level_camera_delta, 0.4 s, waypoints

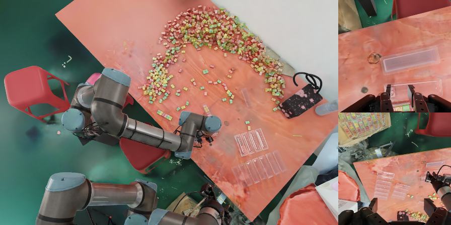R 196 908 -121, 39 88 27, -56 -1 83, 88. L 200 1285 180, 0 100 1, -48 -1 88, 35. Camera 1329, 0 97 23, 100 0 0

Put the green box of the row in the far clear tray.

L373498565500567500501
